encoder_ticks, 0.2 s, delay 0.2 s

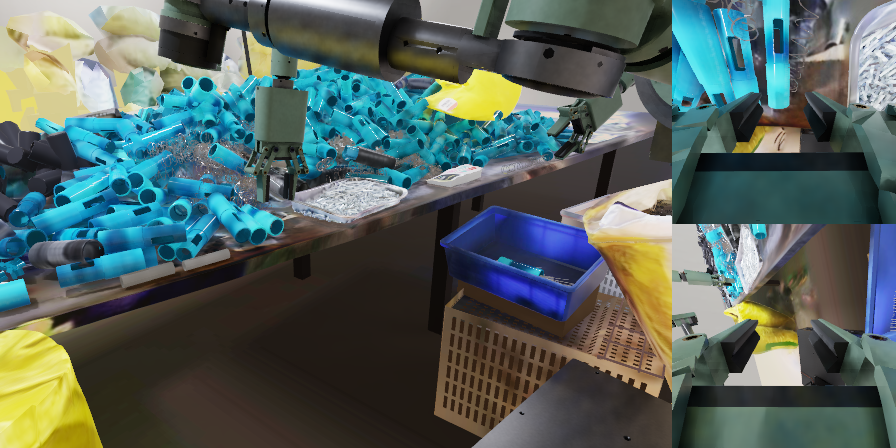R joints 104 -15 -99 -117 124 49 43, 333 -292 130, 17 80 -57, -13 -56 -82, 53. L joints -8 59 4 -75 -99 90 -57, 569 315 72, -2 13 -99, -3 -99 -13, 45. Camera -139 767 329, 71 -61 -35, -65 -76 0
3226,1881,919,716,3457,2609,2543,53,1958,2721,2092,1194,921,3070,1403,45

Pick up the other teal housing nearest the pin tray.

3226,1879,915,718,3453,2611,2543,55,1963,2715,2096,1188,926,3066,1402,40
